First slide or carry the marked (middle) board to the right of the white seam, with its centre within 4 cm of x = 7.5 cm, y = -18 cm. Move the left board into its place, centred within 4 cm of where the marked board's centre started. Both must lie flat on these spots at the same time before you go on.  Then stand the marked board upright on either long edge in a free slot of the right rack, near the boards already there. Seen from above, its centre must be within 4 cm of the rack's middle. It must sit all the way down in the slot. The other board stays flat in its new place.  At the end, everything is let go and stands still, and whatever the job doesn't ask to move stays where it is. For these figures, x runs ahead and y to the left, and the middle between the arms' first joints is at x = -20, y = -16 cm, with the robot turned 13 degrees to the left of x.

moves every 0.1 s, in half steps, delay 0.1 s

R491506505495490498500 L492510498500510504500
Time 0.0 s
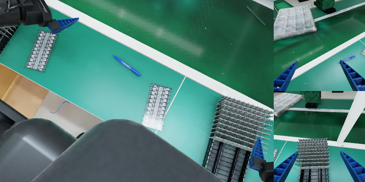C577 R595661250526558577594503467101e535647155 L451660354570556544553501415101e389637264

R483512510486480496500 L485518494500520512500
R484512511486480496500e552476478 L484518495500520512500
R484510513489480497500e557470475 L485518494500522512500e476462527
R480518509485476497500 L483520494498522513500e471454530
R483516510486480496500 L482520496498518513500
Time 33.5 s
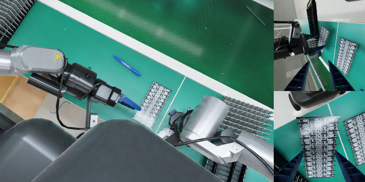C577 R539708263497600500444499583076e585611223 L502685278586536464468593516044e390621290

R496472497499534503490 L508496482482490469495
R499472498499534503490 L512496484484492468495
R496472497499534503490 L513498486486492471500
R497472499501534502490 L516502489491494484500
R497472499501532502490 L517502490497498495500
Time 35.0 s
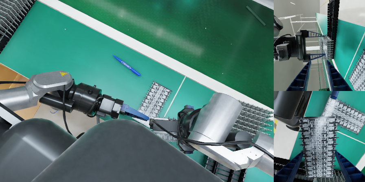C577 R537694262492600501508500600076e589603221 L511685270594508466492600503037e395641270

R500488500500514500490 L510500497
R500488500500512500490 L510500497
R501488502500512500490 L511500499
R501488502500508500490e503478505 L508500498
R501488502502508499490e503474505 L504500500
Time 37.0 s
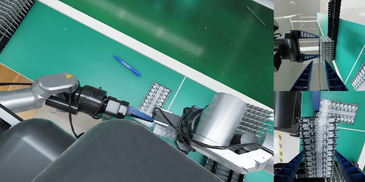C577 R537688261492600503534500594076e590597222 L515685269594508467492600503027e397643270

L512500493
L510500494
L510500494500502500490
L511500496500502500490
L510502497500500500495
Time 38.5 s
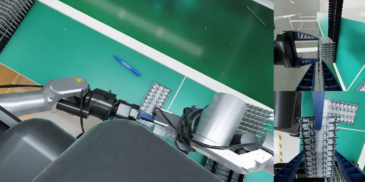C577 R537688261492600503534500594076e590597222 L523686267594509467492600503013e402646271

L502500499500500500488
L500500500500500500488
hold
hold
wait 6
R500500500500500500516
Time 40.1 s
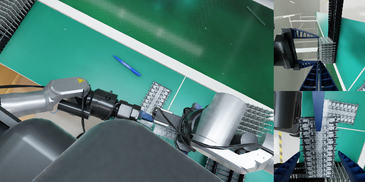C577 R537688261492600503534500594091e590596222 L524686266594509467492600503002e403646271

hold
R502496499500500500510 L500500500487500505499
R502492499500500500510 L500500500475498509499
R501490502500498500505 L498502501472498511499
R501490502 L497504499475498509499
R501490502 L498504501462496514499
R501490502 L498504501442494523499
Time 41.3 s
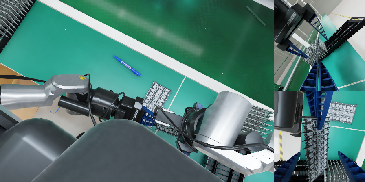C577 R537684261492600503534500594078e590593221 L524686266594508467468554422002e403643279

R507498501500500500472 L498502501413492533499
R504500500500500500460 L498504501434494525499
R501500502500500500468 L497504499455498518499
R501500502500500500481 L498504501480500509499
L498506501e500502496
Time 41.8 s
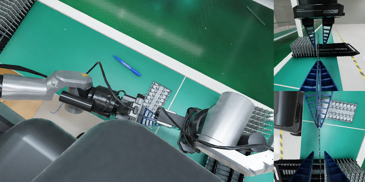C577 R538684261492600502533500594021e591592221 L524686266594508467466500406002e404641285

L498504501e498504492
hold
hold
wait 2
R499500503500500500491
R499500503500500500491
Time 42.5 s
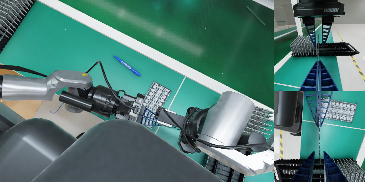C577 R538684261492600502534501594017e591592221 L524686266594509466466500406002e404641285

R499500503500500500483
R498498501500500500487
R498498501
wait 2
L500502500500498500521
L500502500500498500521
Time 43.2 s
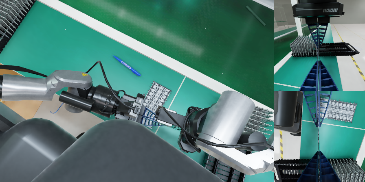C577 R538684261492600502534501594002e591592221 L523686266594509467467500406008e404641285

L500500500500500500514
hold
hold
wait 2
R509500491 L489500504498500501509
R515502482 L477500508498500501509
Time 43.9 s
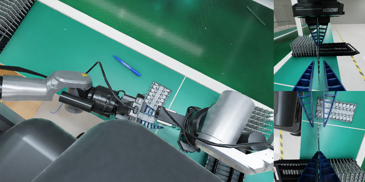C577 R539684261492600502533500594002e591592220 L523686266594509467466500406025e403640284

R520502478 L472500511500500500505
R519504473499500498498 L472498511
R520504475 L472498511
R519504473 L474498510
R520504475499500498498 L474498510
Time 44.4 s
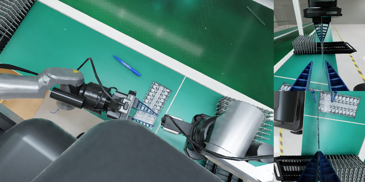C577 R543684255493600503533500594002e593590214 L516686269594509466466500406030e399637284

R513502482 L481498506
R515502485 L481498506500500500510
R522504483 L477496508500500500510
R526506481499502498498 L472500511500498500505
R525506479 L472498511
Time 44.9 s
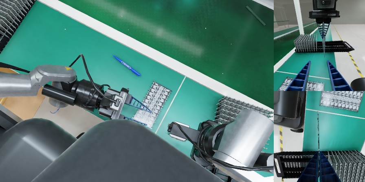C577 R548684252494600503534500594002e595589208 L510685271594508467467500406039e396634284

R525506479 L472500511
R525506479499500498498 L472500511
R526504481 L471500509
R523504480 L474500510
R523504480497502499498 L485500506
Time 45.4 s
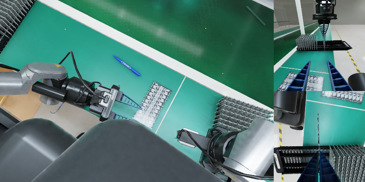C577 R555685248495600503533499594002e596587202 L503684273594508467467499406039e392632283

R523506480 L495500503
R527506483499502498498
R529506482
R526506481499500498498
R526506481
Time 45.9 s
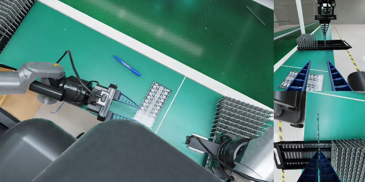C577 R561686244496600502533499594002e597585196 L502684274594508467467500406039e392631283

R527504483499502498498
R527504483
R526506481499502498498
R528506480
R529506482497500499498
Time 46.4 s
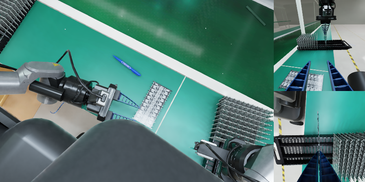C577 R567687240498600502533499594002e597584190 L502684274594508467467500406039e392631283

R529506482
R526504481499502498498
R526504481
R522504483e499504478
R521506484499502498498e498506480
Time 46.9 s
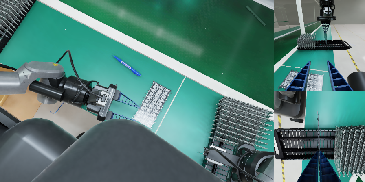C577 R573687236498600501533499594002e597582186 L502684274594508467467500406039e392631283

R517504486
R515506489
R515508494
R514510492
R513510490
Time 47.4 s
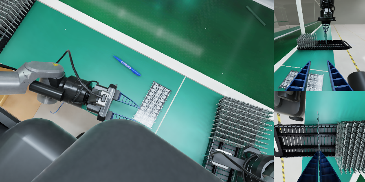C577 R576689235499600501533499594002e596583183 L502684274594508467467500406039e392631283

R512510489
R511508491
R511508491499500498498
R510508492
R510508492
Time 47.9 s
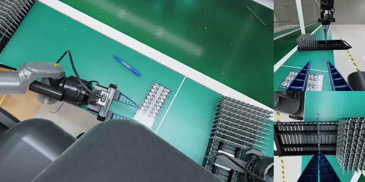C577 R578690233500600501533499594002e596583182 L502684274594508467467500406039e392631283

R510506492
R508504493
R506508494
R506510494
R503512494
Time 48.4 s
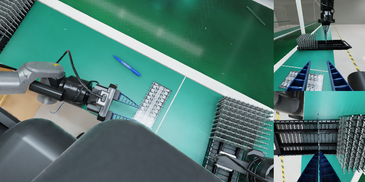C577 R580692233500600501533499594002e596583182 L502684274594508467467500406039e392631283

R504512495
R504512495
R504510495
R502506495
R500502496
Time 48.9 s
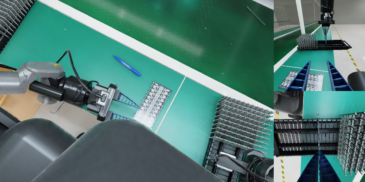C577 R580693232500600501533499594002e596584182 L502684274594508467467500406039e392631283

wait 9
R500504500497502499498
R500508500
R501508502
R503508501
R501510502
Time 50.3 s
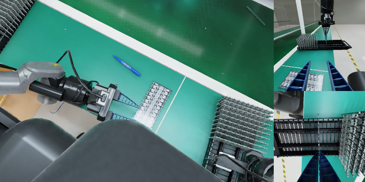C577 R581695232500600500534500594002e597585183 L502684274594508467467500406039e392631283

R501510502
R500508500
R500508500
R500510500
R501508502
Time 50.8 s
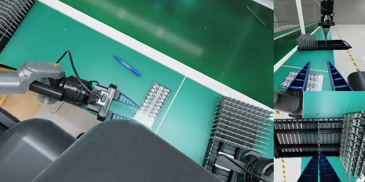C577 R581697232500600500534500594002e597586183 L502684274594508467467500406039e392631283

R501508502
R499510503
R500510500
R500508500
R501506502
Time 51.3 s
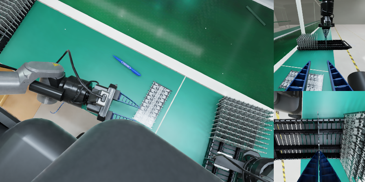C577 R581699232500600500534500594002e597587184 L502684274594508467467500406039e392631283

R499506503
R501506502
R500506500
R500508500
R501508502
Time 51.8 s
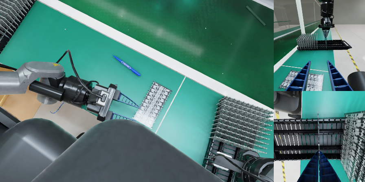C577 R580700232500600500534500594002e597588184 L502684274594508467467500406039e392631283

R501506502
R501506502
R500500500
R500500500
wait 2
R500502500500500500516
R500502500500500500516
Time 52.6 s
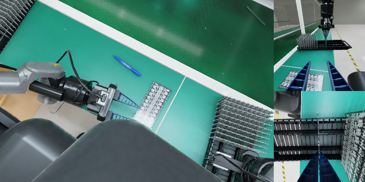C577 R581701232500600500534500594005e597588184 L502684274594508467467500406039e392631283

R500496500500500500530
R501492502500500500520
R501460502500500500510
R502428503
R503412510
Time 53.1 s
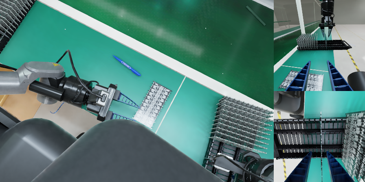C577 R580694231499600498534502594035e596585182 L502684274594508467467500406039e392631283

R503408510
R503444510
R505480509
hold
hold
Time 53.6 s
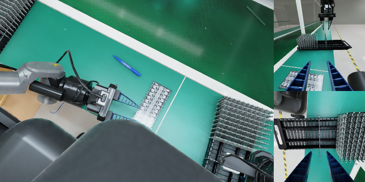C577 R581682232500600499534501594035e595578178 L502684274594508467467500406039e392631283

hold
hold
hold
hold
hold
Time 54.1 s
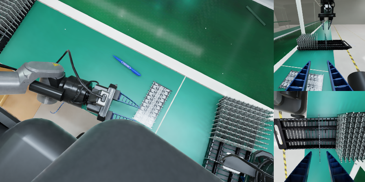C577 R581682232500600499534500594035e595578178 L502684274594508467467500406039e392631283

hold
hold
hold
hold
hold
